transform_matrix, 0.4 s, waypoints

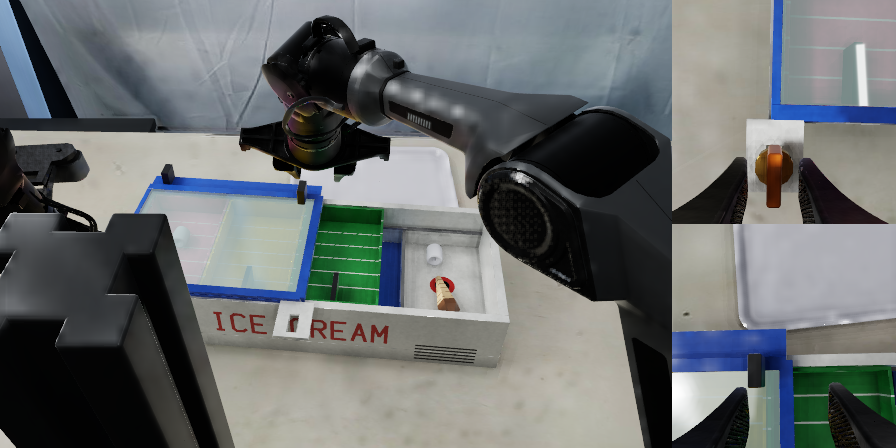R 428 -8 162, 51 0 -86, -5 -100 -3, 41. L 266 238 132, 29 -3 -96, -7 -100 1, 27. Camera -157 -48 592, 75 2 -66, 3 -100 0
right matrix: 0.860 -0.047 0.509 0.428 -0.057 -0.998 0.004 -0.008 0.508 -0.033 -0.861 0.162; gripper: 0.041
left matrix: 0.954 -0.067 0.294 0.266 -0.061 -0.998 -0.029 0.238 0.295 0.010 -0.956 0.132; gripper: 0.027

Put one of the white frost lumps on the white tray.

right matrix: 0.936 -0.049 0.350 0.420 -0.045 -0.999 -0.020 -0.078 0.350 0.003 -0.937 0.142
left matrix: 0.954 -0.066 0.294 0.262 -0.062 -0.998 -0.024 0.237 0.294 0.005 -0.956 0.154; gripper: 0.028
